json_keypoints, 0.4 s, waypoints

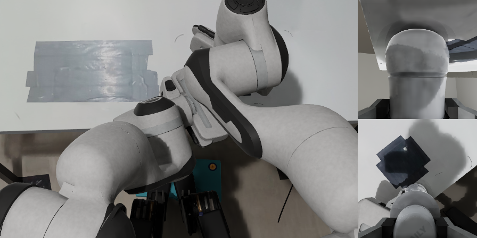R 623 -112 177, -1 -1 -100, -59 -80 1, 39. L 621 -106 72, 42 -88 -21, 90 44 -1, 51. Camera 139 7 1127, 37 0 -93, -1 -100 0
{"right": {"points": [623.7, -110.8, 297.2, 640.5, -88.1, 176.9, 605.4, -135.4, 177.5]}, "left": {"points": [569.9, -0.6, 97.1, 652.7, -91.0, 71.9, 589.0, -121.8, 72.6]}}

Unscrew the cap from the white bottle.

{"right": {"points": [624.0, -111.2, 299.2, 626.3, -85.3, 179.1, 619.6, -138.2, 179.4]}, "left": {"points": [569.5, 0.0, 98.0, 650.1, -91.4, 73.0, 590.8, -120.0, 73.0]}}
